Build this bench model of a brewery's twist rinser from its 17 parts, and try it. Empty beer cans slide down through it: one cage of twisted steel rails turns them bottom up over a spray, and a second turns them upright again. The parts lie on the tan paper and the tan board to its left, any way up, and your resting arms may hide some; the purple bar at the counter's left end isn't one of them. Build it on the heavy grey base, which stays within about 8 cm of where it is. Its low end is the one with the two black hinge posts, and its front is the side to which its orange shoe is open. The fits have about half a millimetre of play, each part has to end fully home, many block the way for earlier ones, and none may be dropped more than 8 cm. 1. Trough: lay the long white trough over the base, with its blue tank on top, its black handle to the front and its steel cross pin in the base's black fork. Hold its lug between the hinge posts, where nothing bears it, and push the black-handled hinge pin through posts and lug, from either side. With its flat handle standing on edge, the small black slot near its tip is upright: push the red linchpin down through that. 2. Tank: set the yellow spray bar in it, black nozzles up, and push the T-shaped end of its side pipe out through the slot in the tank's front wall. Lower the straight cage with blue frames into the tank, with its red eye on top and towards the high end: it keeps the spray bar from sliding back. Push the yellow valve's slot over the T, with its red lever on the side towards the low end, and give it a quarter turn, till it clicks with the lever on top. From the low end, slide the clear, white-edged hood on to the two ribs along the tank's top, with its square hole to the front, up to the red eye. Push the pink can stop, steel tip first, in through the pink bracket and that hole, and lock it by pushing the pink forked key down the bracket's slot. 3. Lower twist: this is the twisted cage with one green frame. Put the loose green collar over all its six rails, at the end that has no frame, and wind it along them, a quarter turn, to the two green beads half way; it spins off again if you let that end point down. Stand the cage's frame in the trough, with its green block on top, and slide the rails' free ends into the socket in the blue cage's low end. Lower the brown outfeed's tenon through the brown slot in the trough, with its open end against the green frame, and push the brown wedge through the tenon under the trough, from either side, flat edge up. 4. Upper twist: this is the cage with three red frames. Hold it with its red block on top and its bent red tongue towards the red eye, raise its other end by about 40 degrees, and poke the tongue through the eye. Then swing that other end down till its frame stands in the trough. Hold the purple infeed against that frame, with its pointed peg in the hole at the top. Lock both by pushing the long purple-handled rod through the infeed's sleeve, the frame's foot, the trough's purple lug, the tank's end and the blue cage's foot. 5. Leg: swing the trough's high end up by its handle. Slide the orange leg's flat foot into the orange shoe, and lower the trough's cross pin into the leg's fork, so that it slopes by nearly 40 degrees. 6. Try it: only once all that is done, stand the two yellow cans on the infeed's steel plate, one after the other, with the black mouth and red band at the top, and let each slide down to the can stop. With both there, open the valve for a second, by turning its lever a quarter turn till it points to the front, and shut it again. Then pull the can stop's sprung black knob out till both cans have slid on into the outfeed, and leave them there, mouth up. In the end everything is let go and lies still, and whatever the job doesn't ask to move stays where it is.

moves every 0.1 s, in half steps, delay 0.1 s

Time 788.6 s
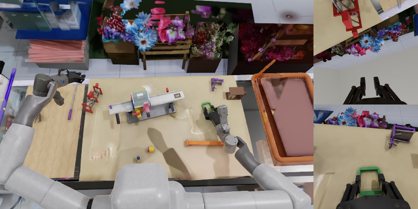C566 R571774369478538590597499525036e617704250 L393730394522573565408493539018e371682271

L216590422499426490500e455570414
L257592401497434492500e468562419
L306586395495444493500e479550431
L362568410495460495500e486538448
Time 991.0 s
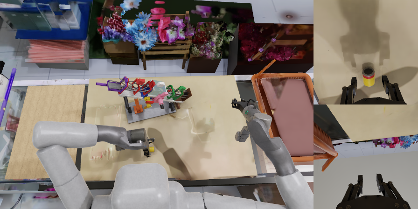C566 R593722356505571570400499508028e615687236 L485774310514599501489500599053e408665297

L500506500e515484496
L500506502
L500506500
L500506502
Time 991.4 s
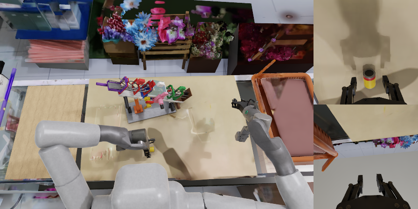C566 R593722356505571570400499508028e615687236 L485775310513599501489500599054e411663297

L500508500
L502508500
L502508500
L500506500
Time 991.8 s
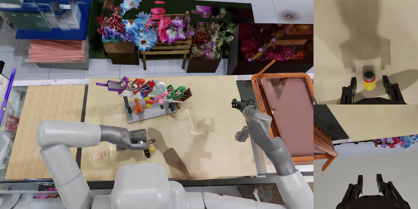C566 R593722356505571570400499508028e615687236 L485776310513599501489500599054e411664297

L500506500
L502508500
L502508500
L500506500
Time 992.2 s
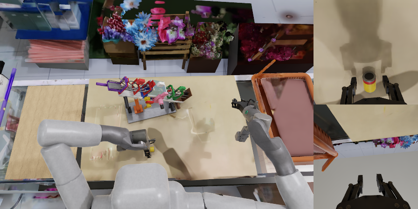C566 R593722356505571570400499508028e615687236 L485778310513599501489500599054e412665298

L500504500
hold
hold
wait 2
L500500500500500500460
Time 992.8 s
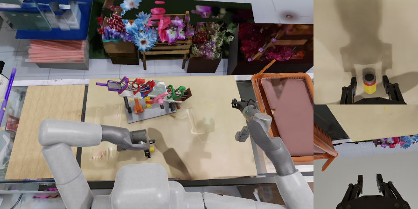C566 R593722356505571570400499508028e615687236 L485778310513599501489500599054e412665298

L500500500500500500460
L500500500500500500460
L500500500500500500475
L500500500500500500475
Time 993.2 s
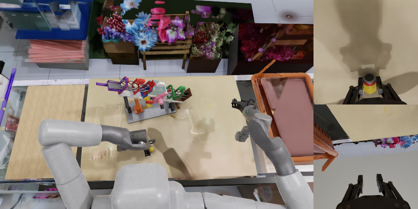C566 R593722356505571570400499508028e615687236 L485778310513599501489500599026e412665298

L500500500500500500475
L500466500
L500430500
L505410507
L503410506
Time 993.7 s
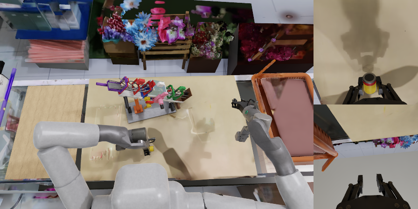C566 R593722356505571570400499508028e615687236 L485770309513599500489502599026e410661295

L503444506e499462464
L503478506e507474479
L498498502
hold
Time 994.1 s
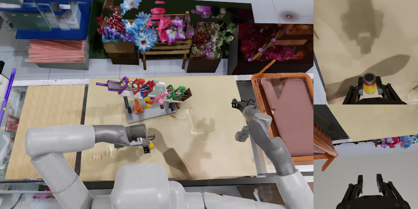C566 R593722356505571570400499508028e615687236 L485761310514599501489501599026e409655289

hold
L502494502502500496490e495498495
L509484507503494490490e485496490
L518468516504484482490e474496481
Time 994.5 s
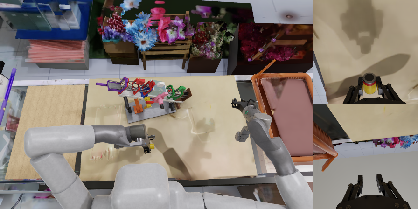C566 R593722356505571570400499508028e615687236 L486760310516599502488500599026e408655288

L527450528507478475490e461496473
L529434538510472467490e450496463
L529418544511464461490e443498454
L522404551511458459490e438502448
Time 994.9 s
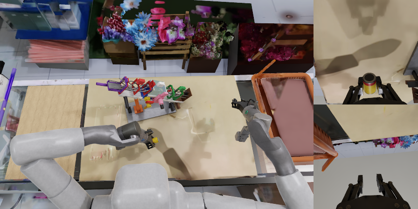C566 R593722356505571570400499508028e615687236 L492749316534593511470500595026e400655282

L511394556511454457490e435508443
L499386556510450455490e433514439
L483386554508446457490e435520437
L468392548503446458490e439526440
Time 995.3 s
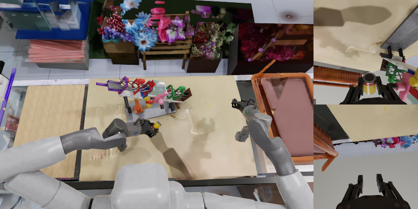C566 R593722356505571570400499508028e615687236 L493728327554577533439509578026e387657271

L457402537501450460490e443530440
L450418528496452465490e450534445
L449434518492456469490e457534454
L455448508491464473490e465534461
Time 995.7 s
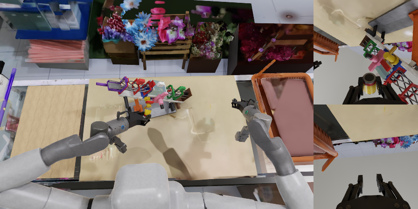C566 R593722356505571570400499508028e615687236 L484710335557563553419531550026e377663260

L460462501493472479490e470530466
L470474496494480485490e479524475
L484484496495490489490e488514484
L496490498e495506493
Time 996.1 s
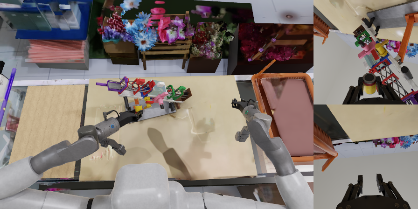C566 R593722356505571570400499508028e615687236 L477704335554559559416545532026e371668254

L498496500
hold
hold
hold
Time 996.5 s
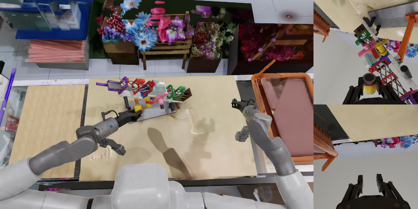C566 R593722356505571570400499508028e615687236 L476703335555559559417547531026e371669254

hold
L502496502500498498490e502498500
L503490508497494494490e502496502
L502482514492490485490e503496504
L501470524489484476490e503498504
L498464534484478470490e505496509
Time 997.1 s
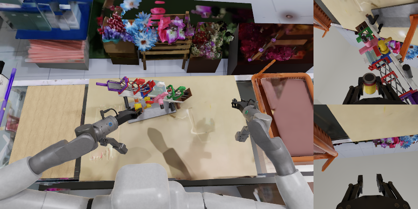C566 R593722356505571570400499508028e615687236 L477700337556557560420554524026e371668254

L494460544480474465490e507494511
L489456551477468461490e506494513
L483454554475464459490e506494513
L475458557471462456490e506494513
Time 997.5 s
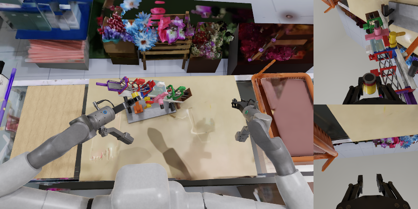C566 R593722356505571570400499508028e615687236 L475692346558551564436577497026e372667256

L468462560468460454490e508494513
L462468560465458455490e508494515
L459476555463458457490e508494517
L457486549461458457490e508494517
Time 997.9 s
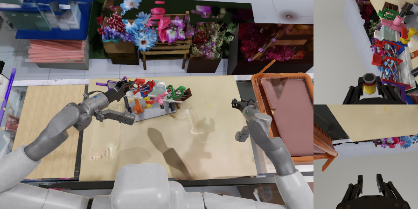C566 R593722356505571570400499508028e615687236 L468685358554549568471587461026e374666259

L458494543459458458490e508494515
L461500533459462460490e510494517
L467504524458464462490e508496515
L472508517458468466490e508496517
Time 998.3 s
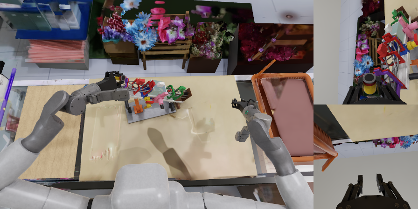C566 R593722356505571570400499508028e615687236 L460685365550555567513572432026e375665261

L479510507460472469490e508496515
L486512500461476471490e506498513
L490510497465480475490e506498513
L495506495470484480490e507498511
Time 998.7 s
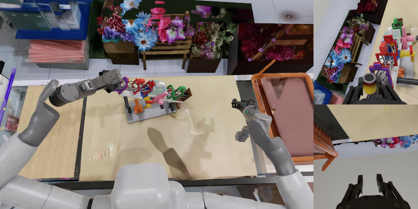C566 R593722356505571570400499508028e615687236 L456687366550563559541543420026e377664264

L499504494478490485490e505498509
L501502494483494490490e503500506
L501502496489496493490e503500504
Le502500502
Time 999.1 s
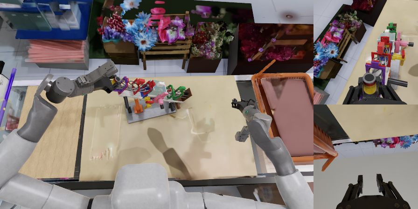C566 R593722356505571570400499508028e615687236 L455688364553566553551525418026e377664266

hold
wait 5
L500504500
L498506500
L498510500
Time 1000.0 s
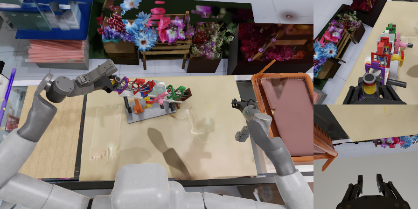C566 R593722356505571570400499508028e615687236 L455688364553566553551524418026e377664266

L498510500
L498508500
L498506500
L498508500
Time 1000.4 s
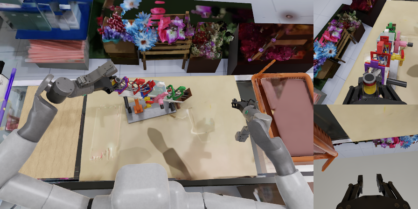C566 R593722356505571570400499508028e615687236 L455690364553566552551524418026e377665266

L498508500
L496508499e493512505
L496506499e493514505
L498504498
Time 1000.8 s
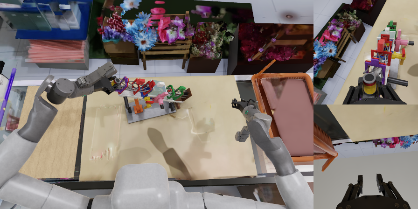C566 R593722356505571570400499508028e615687236 L454691364553566553551524418026e376666266

L498504498
L498504498
L498506498
L498504498
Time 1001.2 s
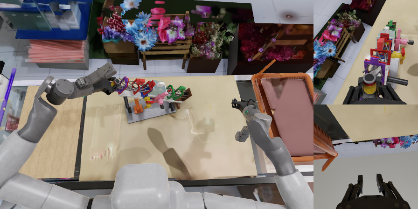C566 R593722356505571570400499508028e615687236 L454692364553566552551524418026e375667266

hold
hold
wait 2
L500500500500500500514
L500500500500500500514
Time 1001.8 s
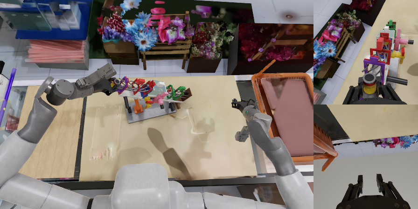C566 R593722356505571570400499508028e615687236 L453693364553566552551524418027e375668266

L500500500500500500511
L500500500
hold
L500500500
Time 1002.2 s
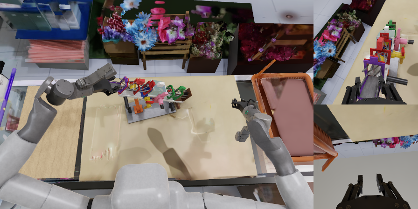C566 R593722356505571570400499508028e615687236 L453693364553566552551524418038e375668266

L500500500
L500458500
L500416500
L502430502
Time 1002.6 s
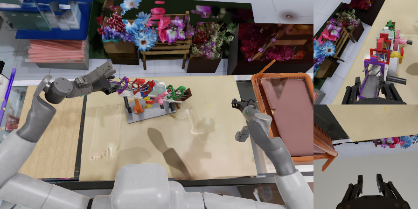C566 R593722356505571570400499508028e615687236 L453688364553567551551523417038e376666266

L502472502
hold
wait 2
R496504501500498502500e502504500
R481512504498496512500e503516506
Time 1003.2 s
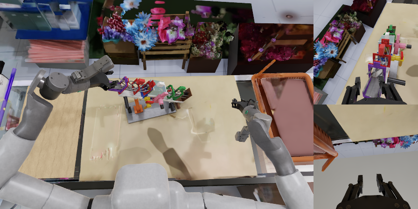C566 R593722356504571570400499508028e615688237 L453682364553566552551524418038e378663266

R459522507495494526500e508530517
R434526512493490537500e509542527
R411524515492484543500e509548539
R387516518490478547500e505548553
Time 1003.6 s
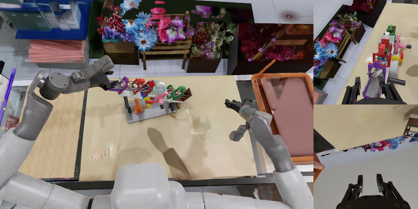C566 R582727357485573566402478502028e616694241 L453682364553566552551524418038e378663266

R367502517488472547500e501540569
R355488514488468545500e496528578
R352474507489466539500e490514581
R357466500488464531500e485496583
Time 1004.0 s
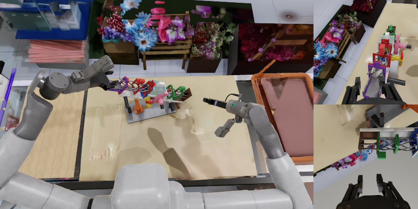C566 R554727359448568552417447487028e616701254 L453682364553566552551524418038e378663266

R368458493489466525500e480480580
R386454490490470517500e477468570
R409458488493476511500e476462559
R431464489493482505500e478462544
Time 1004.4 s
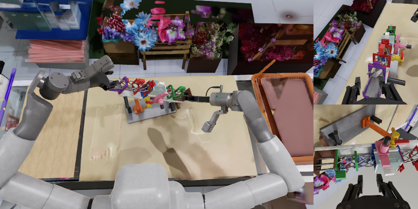C566 R527720357427561531432431475028e613698269 L453682364553566552551524418038e378663266

R453474492496486503500e482468532
R474484497498492500500e490480519
R492494499e495492507
R498496500
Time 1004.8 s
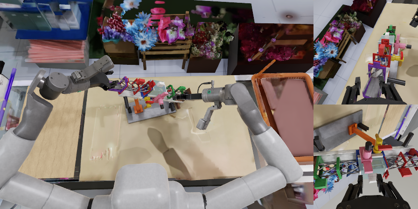C566 R519716356424560523435429472028e610693275 L453682364553566552551524418038e378663266

hold
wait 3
R490502499498498502500e495496507
R464506495492492501500e483482526
R435510490484484498500e465462550
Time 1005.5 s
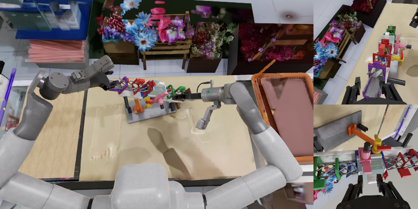C566 R517716355423560521436428472028e608691277 L453682364553566552551524418038e378663266

R415512487479482493500e446440564
R415514489479484487500e429424564
R428514495482488480500e419412554
R443510505485494476500e412410541
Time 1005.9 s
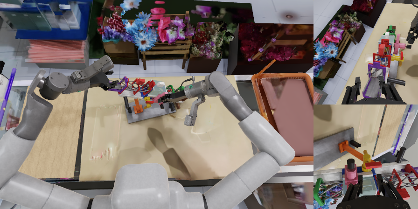C566 R500718352425566502435428476028e597679288 L453682364553566552551524418038e378663266

R462506513491498477500e416418526
R480502516497502479500e432434512
R492500513500502486500e457458503
R499500508e484484500
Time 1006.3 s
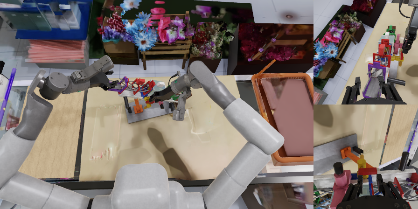C566 R493719354435576496426436479028e582665294 L453682364553566552551524418038e378663266

hold
hold
hold
hold
R496504499503500504521
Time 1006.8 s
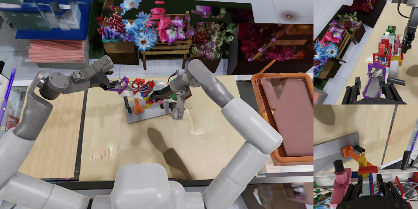C566 R493719355437577497425437479028e581663294 L453682364553566552551524418038e378663266

R492508499505500509521
R492512497505500511514
R494510497503498506500
R494508497
